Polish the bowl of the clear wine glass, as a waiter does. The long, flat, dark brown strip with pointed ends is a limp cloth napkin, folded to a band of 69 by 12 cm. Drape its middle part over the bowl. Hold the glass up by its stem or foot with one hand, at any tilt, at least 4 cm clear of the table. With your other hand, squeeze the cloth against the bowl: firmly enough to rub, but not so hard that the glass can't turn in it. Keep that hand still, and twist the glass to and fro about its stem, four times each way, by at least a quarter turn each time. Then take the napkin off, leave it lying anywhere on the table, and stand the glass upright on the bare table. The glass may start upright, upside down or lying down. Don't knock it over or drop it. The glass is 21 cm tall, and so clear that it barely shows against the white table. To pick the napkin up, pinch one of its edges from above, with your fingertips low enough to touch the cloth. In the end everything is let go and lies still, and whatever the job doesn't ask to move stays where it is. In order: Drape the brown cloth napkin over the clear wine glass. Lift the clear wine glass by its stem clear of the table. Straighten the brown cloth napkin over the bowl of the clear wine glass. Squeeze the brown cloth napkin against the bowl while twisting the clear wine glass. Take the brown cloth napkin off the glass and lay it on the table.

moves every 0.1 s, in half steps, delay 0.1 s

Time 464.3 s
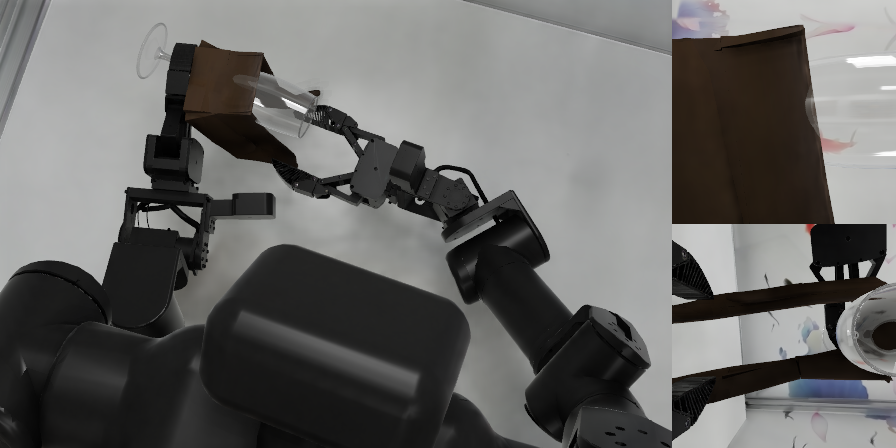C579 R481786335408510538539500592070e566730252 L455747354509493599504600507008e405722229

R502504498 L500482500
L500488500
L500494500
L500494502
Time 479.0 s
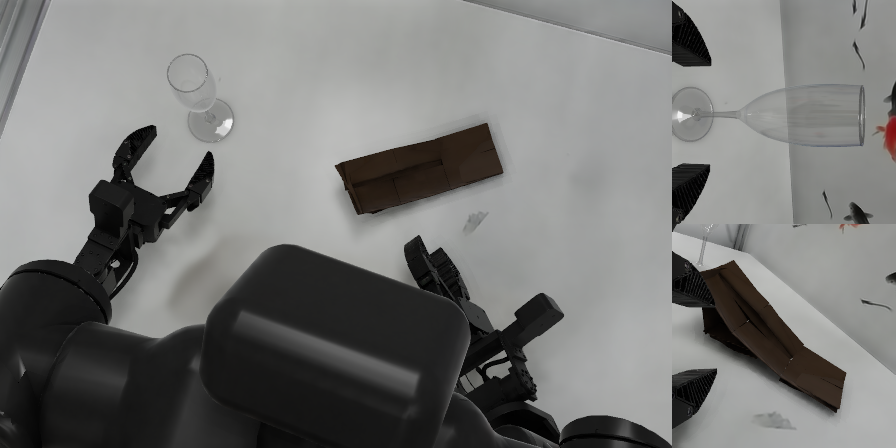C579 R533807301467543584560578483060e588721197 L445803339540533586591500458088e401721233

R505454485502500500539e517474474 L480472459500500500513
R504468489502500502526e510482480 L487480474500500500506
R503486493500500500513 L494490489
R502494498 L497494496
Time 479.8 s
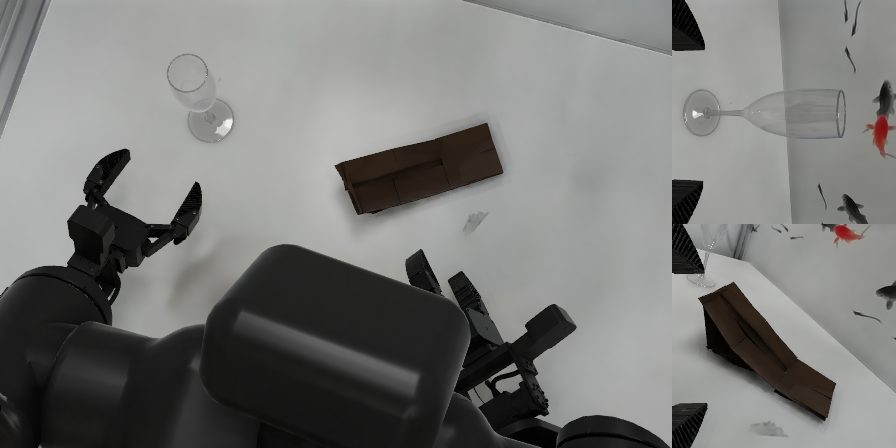C579 R534798297467543584560579483105e593715193 L442798331540533585591500458105e396715227

hold
hold
hold
hold
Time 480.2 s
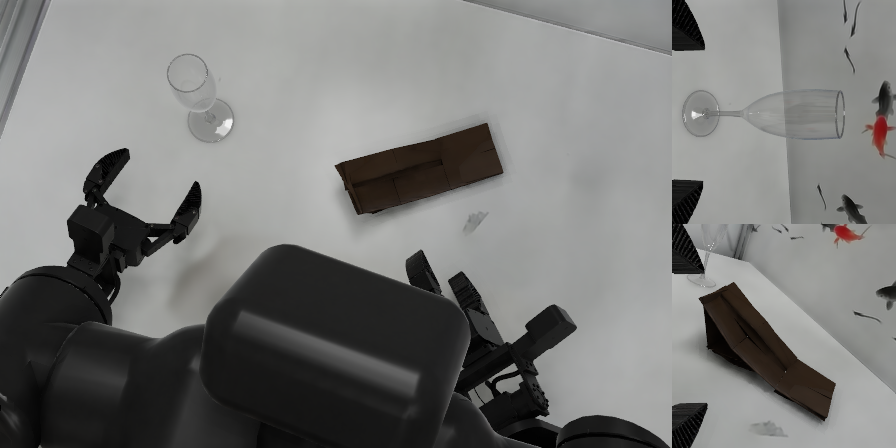C579 R534798297467543584560578484105e593715192 L442798331540533586591500458105e396715227

hold
hold
hold
hold
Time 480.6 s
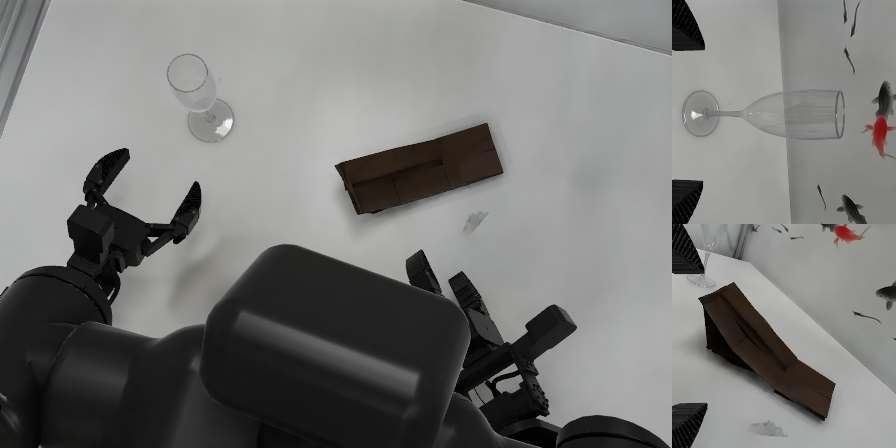C579 R534798297467543584560578484105e593715192 L442798331540533586591500458105e396715227

hold
hold
hold
hold
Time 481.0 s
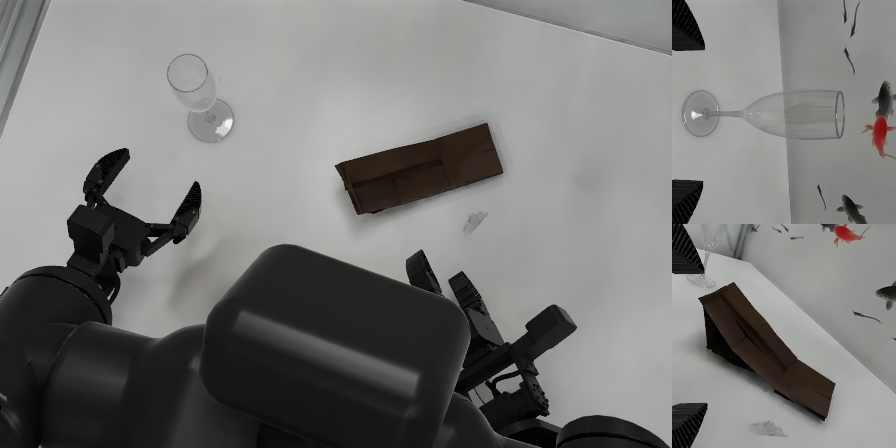C579 R534798297467543584560578484105e593715192 L442798331540533586591500458105e396715227

done
